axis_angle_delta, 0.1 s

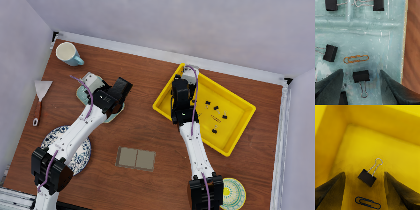R 637 -100 29, 81 -3 -58, -3 -100 0, 44. L 509 227 38, 35 61 -71, 87 -49 0, 42. Camera 347 -47 882, 20 5 -98, 21 -98 0

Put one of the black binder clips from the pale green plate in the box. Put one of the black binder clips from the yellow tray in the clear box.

right position: -0.1 -0.2 -0.8; rotation: -0.37 0.93 0.00 0.4; gripper: 4.4
left position: -0.3 -0.1 -1.2; rotation: 0.17 0.66 -0.73 1.4; gripper: 4.1
